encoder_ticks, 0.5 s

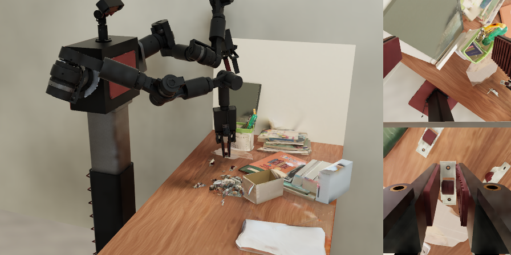R joints -15 102 63 -35 39 87 117, 447 115 64, 2 14 -99, -91 -41 -8, 15. L joints -15 103 -132 -113 108 141 37, 376 463 342, 29 2 -96, 63 -76 17, 86. Camera 938 -1676 860, -32 88 -34, 94 34 0
1880,3206,2761,1654,2490,3040,3383,15,1874,3220,544,760,3273,3654,2474,86

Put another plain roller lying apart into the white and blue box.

1874,3099,2811,1638,2476,3064,3264,10,1874,3220,544,760,3273,3654,2474,86
